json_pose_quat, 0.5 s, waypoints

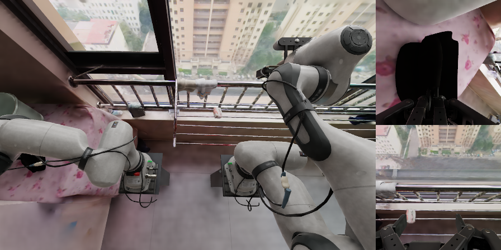R 351 -349 1254, 49 0 -87, 0 -100 0, 89. L 8 963 973, 39 -37 -84, 53 -66 53, 9. Camera -119 2 1768, 40 2 -92, 3 -100 -1
{"right": {"position": [0.351, -0.349, 1.254], "rotation": [0.001, 0.967, 0.003, 0.256], "gripper": 0.089}, "left": {"position": [0.008, 0.963, 0.973], "rotation": [0.249, 0.903, 0.328, 0.126], "gripper": 0.009}}

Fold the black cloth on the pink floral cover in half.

{"left": {"position": [0.001, 0.970, 0.969], "rotation": [0.243, 0.905, 0.328, 0.121], "gripper": 0.060}}
